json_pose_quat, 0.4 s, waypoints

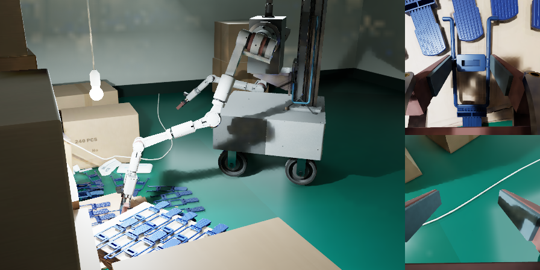R 703 -388 211, 72 2 -69, -1 -100 -4, 78. L 572 777 52, 24 15 -96, 52 -85 0, 55. Base. Head 58 49. Camera -192 2133 975, 26 -90 -34, -96 -27 0
{"right": {"position": [0.703, -0.388, 0.211], "rotation": [0.016, -0.920, 0.011, -0.392], "gripper": 0.078}, "left": {"position": [0.572, 0.777, 0.052], "rotation": [0.040, -0.953, -0.268, -0.137], "gripper": 0.055}, "base": [0.000, 0.000, 0.000], "head": [1.018, 0.860]}

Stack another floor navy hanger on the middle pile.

{"right": {"position": [0.703, -0.388, 0.212], "rotation": [0.016, -0.919, 0.011, -0.393]}, "left": {"position": [0.566, 0.776, 0.048], "rotation": [0.041, -0.953, -0.268, -0.134], "gripper": 0.069}, "head": [1.017, 0.860]}
